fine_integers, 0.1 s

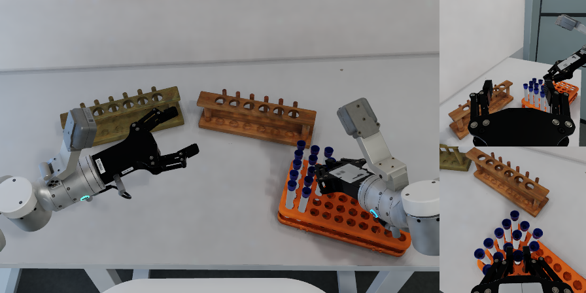R 484 -148 132, 69 35 -64, 45 -89 0, 14. L 483 89 242, 44 -89 10, -89 -45 0, 72. Camera 24 7 878, 56 3 -83, 1 -100 -3
48425,-14837,13192,-26021,-6218,-12271,1401,48262,8943,24166,14502,-9001,16039,7180

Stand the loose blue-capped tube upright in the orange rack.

48355,-14934,11673,-26052,-6179,-12151,0,48266,8926,24157,14501,-8998,16036,7222
